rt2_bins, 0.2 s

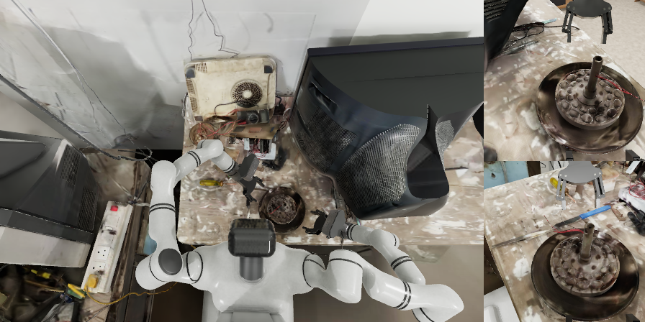R 184 -238 82, 29 53 -80, 87 -48 0, 66. L 299 -26 83, -27 -54 -80, -90 44 0, 66. Camera 4 19 1293, 33 2 -94, 2 -100 -1

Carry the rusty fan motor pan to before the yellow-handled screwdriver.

0 127 129 123 128 128 128 0 127 128 123 128 128 128 0
